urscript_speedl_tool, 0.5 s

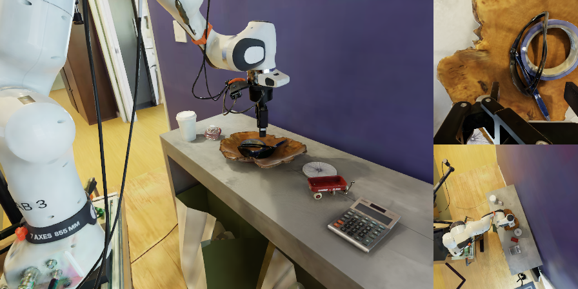R 120 387 833, 0 100 -1, 4 1 100, 76. Camera 501, -4 45 89, 100 9 0

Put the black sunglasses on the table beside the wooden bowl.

speedl(in_tool([-0.001, 0.001, 0.000, 0.00, 0.00, 0.00]), a=5)
rq_move(35)
